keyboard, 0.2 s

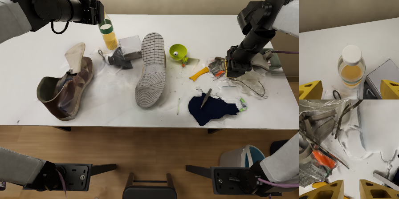R 300 468 311, -1 100 -3, -13 -3 -99, 15. L -198 321 457, 16 59 79, 98 -1 -20, 58. Camera 542, -1 92 39, 100 1 0

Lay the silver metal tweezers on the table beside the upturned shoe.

R> a9 f1 s7 q8
